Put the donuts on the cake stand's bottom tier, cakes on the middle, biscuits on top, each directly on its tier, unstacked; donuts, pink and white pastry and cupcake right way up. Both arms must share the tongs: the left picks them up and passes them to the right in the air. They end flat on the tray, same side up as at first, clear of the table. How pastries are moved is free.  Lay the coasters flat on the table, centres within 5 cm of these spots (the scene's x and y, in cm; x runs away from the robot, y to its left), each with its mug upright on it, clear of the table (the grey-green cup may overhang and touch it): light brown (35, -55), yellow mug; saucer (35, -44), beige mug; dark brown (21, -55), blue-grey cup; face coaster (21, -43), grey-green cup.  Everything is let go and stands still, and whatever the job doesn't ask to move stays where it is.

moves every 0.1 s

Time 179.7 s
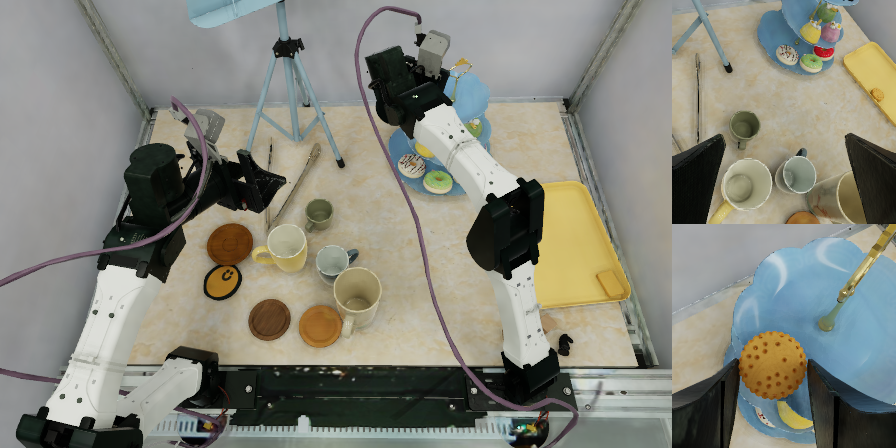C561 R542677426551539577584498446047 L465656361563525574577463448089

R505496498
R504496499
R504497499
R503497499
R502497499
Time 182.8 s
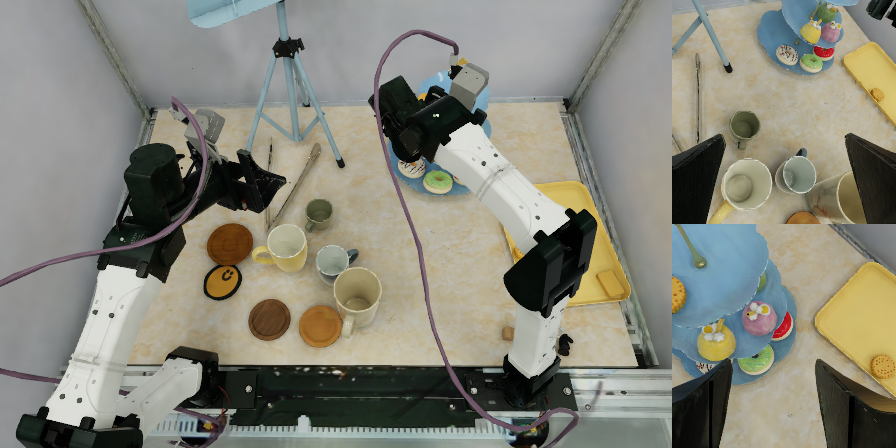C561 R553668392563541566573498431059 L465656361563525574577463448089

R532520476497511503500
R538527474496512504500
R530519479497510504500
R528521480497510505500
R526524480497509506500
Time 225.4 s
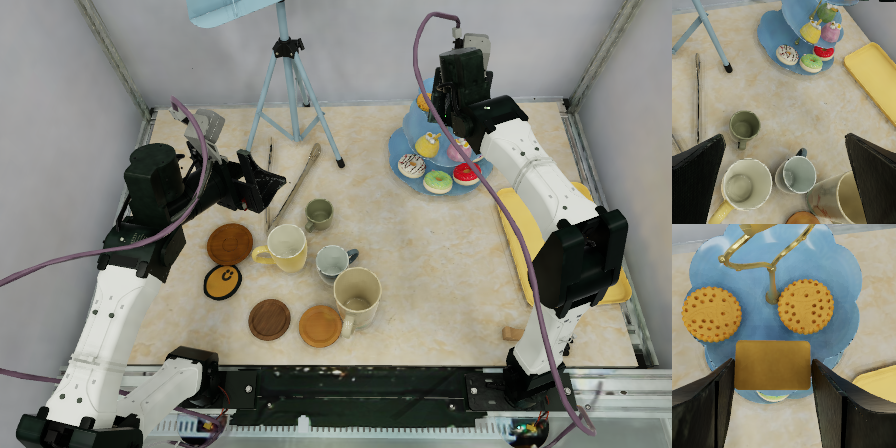C561 R554674414517553583598497482054 L465656361563525574577463448089

R503504504501502502500
R503503504
R503501504501502502500
R502500505502502502500
R502500505502502502500
R502500504502502502500
R502500504502502502500
R503500505502502502500
R502500505502502502500
R502500505502502502500
R502499504502502502500
R502500505502502502500
R502499505502502502500
R503499505502502502500
R503499505502502502500
R503499505502502501500
R502499504502502501500
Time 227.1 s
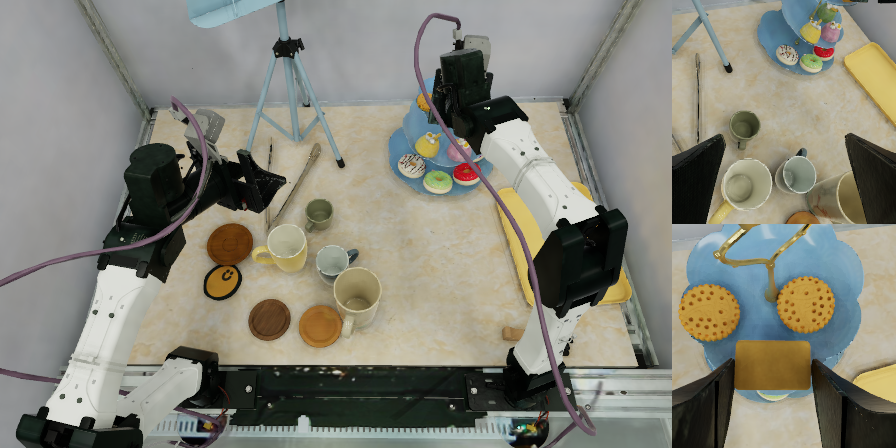C561 R554675414517554583598497482054 L465656361563525574577463448089

R502499504502502501500
R502499504502502501500
R502499504502502501500
R502499504502502501500
R502499504502502501500
R502500504
R503501503
R503502502
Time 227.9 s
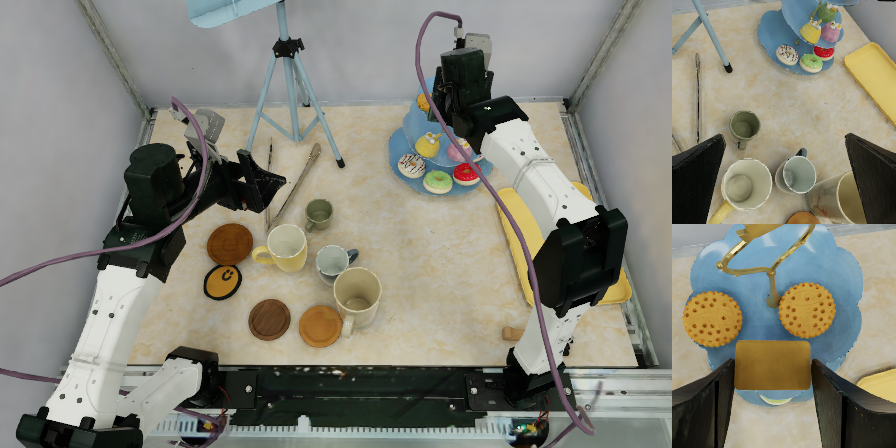C561 R554674415517552584598499481054 L465656361563525574577463448089

R503502501
R502502500
R502503500
R502503500499501500514 L500490500
R502503500499501500512 L500480500501500501500
R501493498501501499509 L499472503501499502500
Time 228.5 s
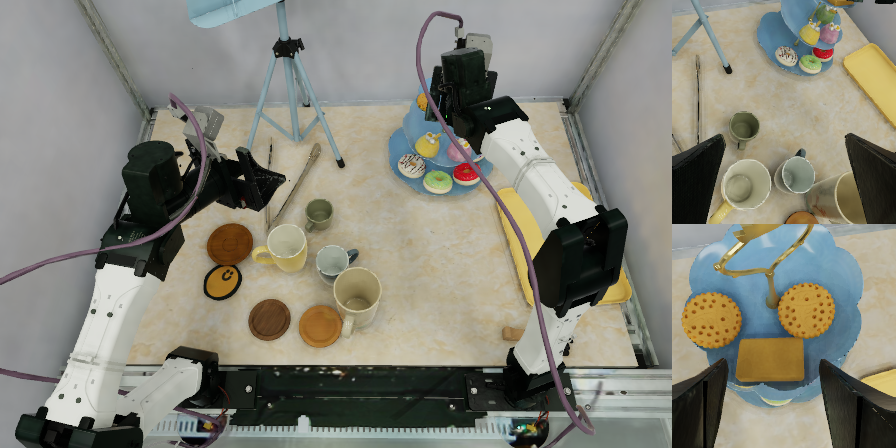C561 R554674415517552584598499481065 L465653361563524574577463447089

R501484497502500499500 L498469506502498503500
R501475494504500498500 L494486518500493504500
R500465492506499498500 L491503529499489505500
R500455488508499498500 L490520536497486506495
R500446485509499498500 L489527540497485506495
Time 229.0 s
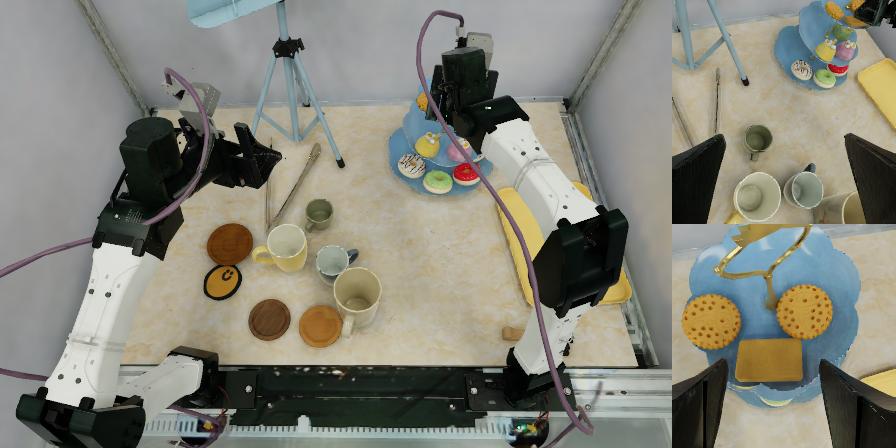C561 R555673415517551584598500480066 L463650369555528579583466455087

R500443483510498498500 L489522536500486506500
R496442479508494498500 L489525532500486506489
R493446475506490497500 L489528529500487506489
R491453475504488497500 L490529526500488505492
R486460474503483498500 L490536524498488506488
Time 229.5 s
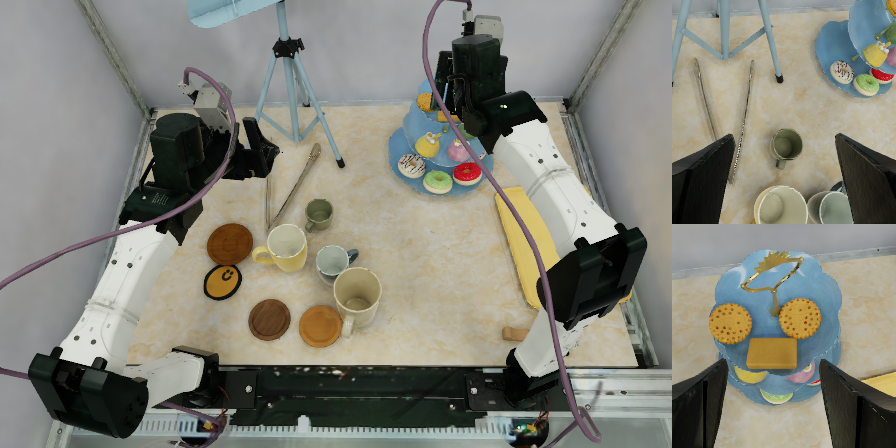C561 R554659410513545588599500486065 L460662380541535584590470469073

R484466475502480498500 L490538522497488506489
R483471477501479499500 L492535519498489506492
R481474477501476499500 L491538519497488506488
R481477477501475499500 L490539518497487505489
R483478479502477499500 L492532516499489504492
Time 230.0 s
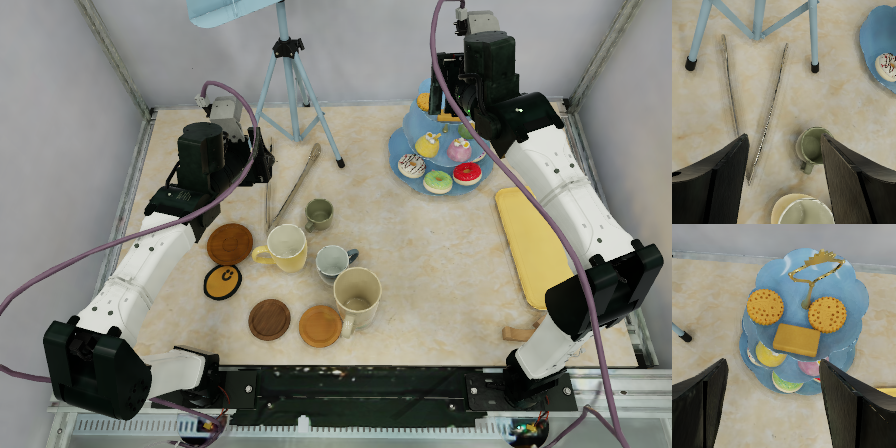C561 R547654405492545589600501508065 L457678386527544586595476482053

R483478477502476499500 L492529515500489504491
R482480475502473498500 L493524514501489504492
R477483472502470498495 L493522514501489504487
R473484470502468499495 L493524514499489504492
R467486467502467499493 L492527514497489504487
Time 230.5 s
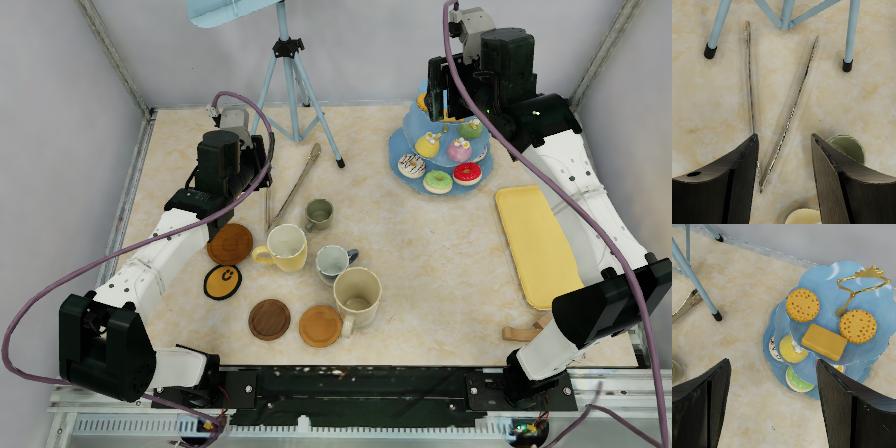C561 R541650400468544584594501535061 L455688390515548587598482493037

R463489465502467499500 L492529514495490504492
R458492462502467499493 L492531513493491504494
R456494459502468499500 L492529513491492504500
R462494463502473499500 L494518511494493503500
R463496462501475499500 L494513511495494503500
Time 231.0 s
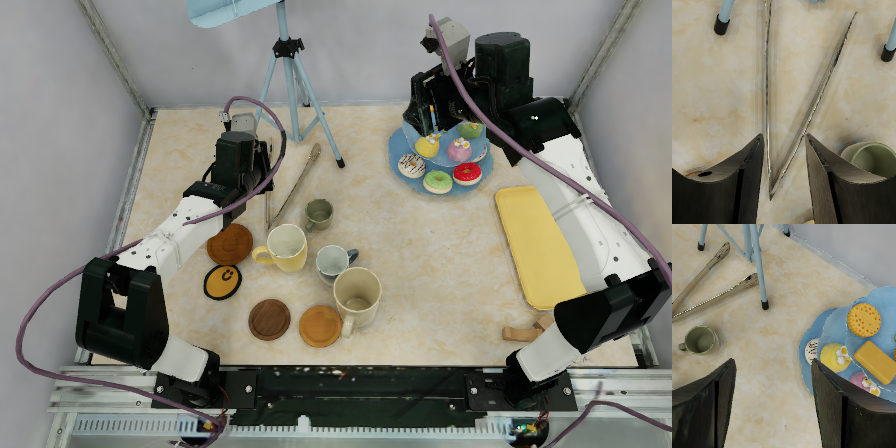C561 R529649392444543571579501561054 L453701394506558581599487501030

R465496463501477500500 L494513510495495503500
R463499461501475499495 L493518509495496504500
R462500459501472499495 L494524508494496504500
R466501462501470499493 L494526504495497505500
R470504464501468499500 L494524504498498505500
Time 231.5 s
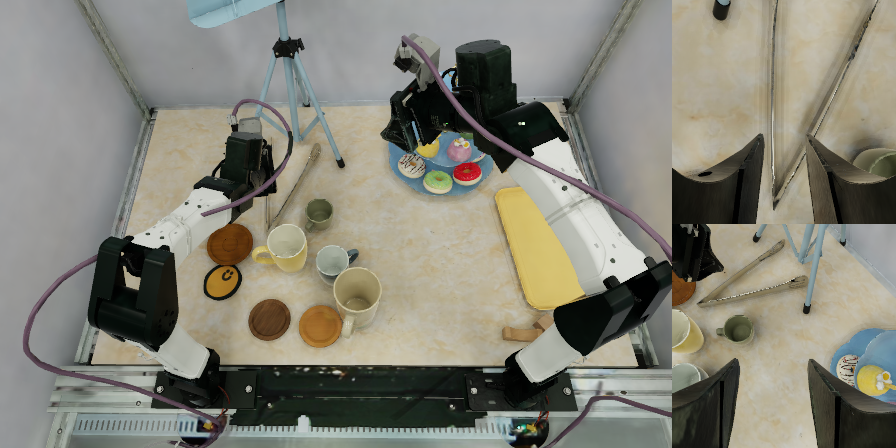C561 R518650383430543557563501577048 L453708396503563577599491504030

R474506468501467499500 L495520504500499505500
R475509471500466499500 L496519503501500505500
R477508474500466499500 L496519502501500506500
R480504475501467500500 L495518502501500506500
R484501475502469501500 L495516502501500507500
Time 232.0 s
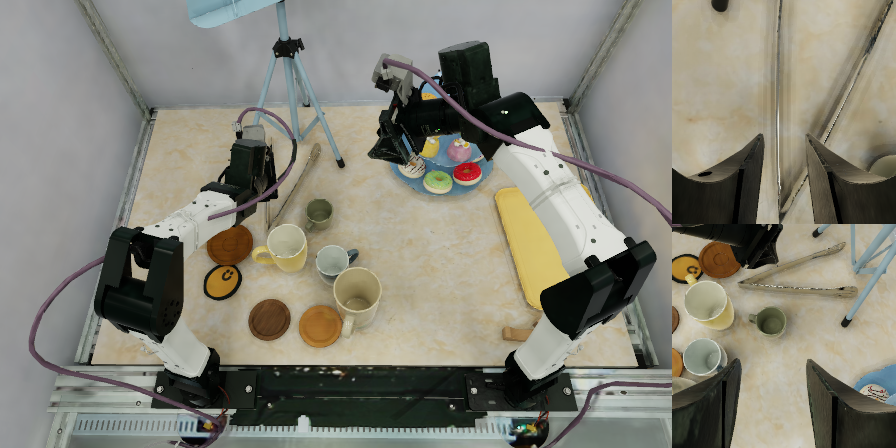C561 R509656377416546528533501595046 L452716396501564577600495504030

R487501475501471502500 L496515501501501507500
R490502476501474502500 L497511501501500506500
R492503478500477502500 L498508500501500504500
R494505480500480502500 L499505500501500503500
R495504481500483502500 L499504499
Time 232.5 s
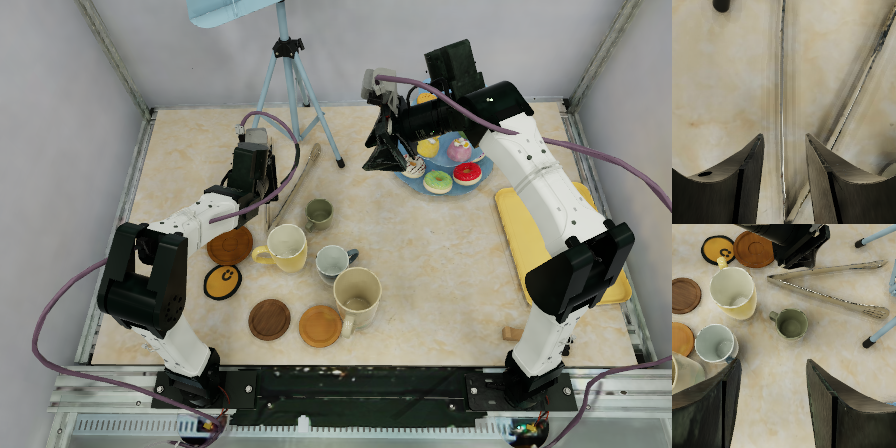C561 R506661374412546508510501599046 L451718397499563577600498503030

R496504483500485503500 L499504498
R496504484500487503500 L498505498
R497506486500489503500 L498505498
R497510487499491503500 L499505498
R498514487498493503500 L499505498
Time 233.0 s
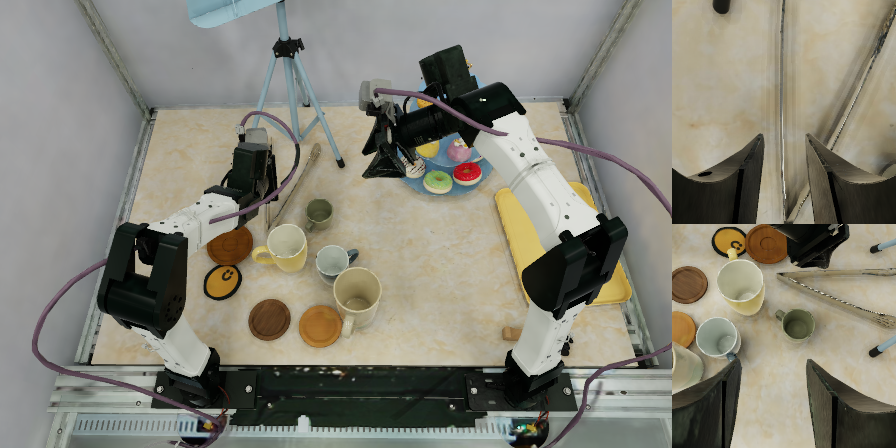C561 R505665372412547501502500600046 L451718397499563578600498503030

R498513489498494503500 L498505498
R498502490500495504500 L498505498
R498494491502495505500 L498505498
R498494490502495505500 L499505498
R499495489501495505500 L499505498
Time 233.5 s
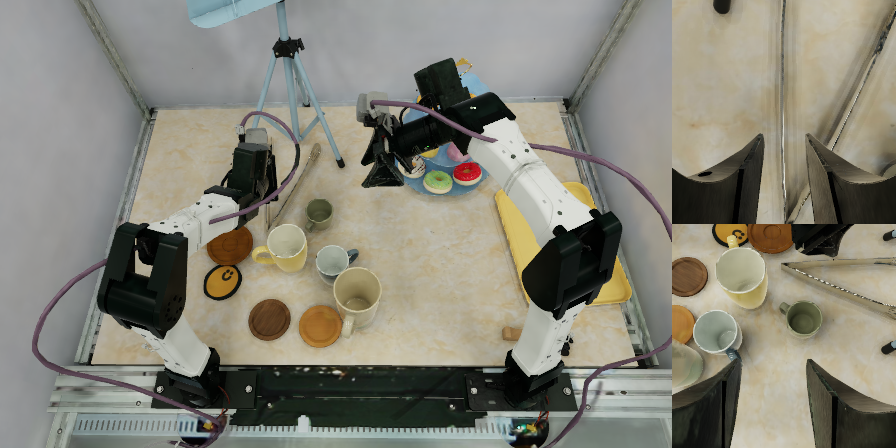C561 R505672372412548500501503600046 L451718397499563578600498503030

R499494488501495504500 L499504498
R499492488502495505500 L499504498
R499492488502495505500 L499504498
R499491488502495505500 L499504498
R499487488502495505500 L499504498
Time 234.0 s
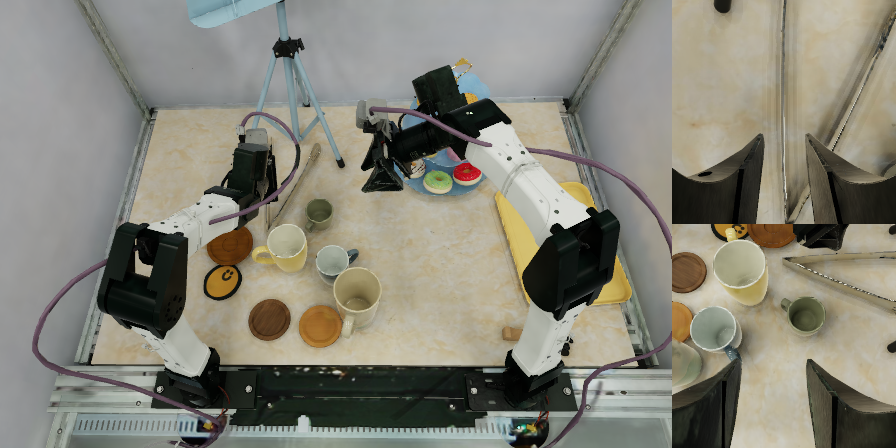C561 R505675373412548499501503600046 L451718397499563578600498503030

R499484488502495505500 L499504498
R500484487502495505500 L500503498
R500484487502495505500 L500502499
R500484487502495505500 L500502499
R500484487501495505500 L500502499
R500484487501495505500 L500502499
R500484487501495505500 L500502499
R500485487501495504500 L500502499
R500485487501495504500 L500502499
R500485487501496504500 L500502499
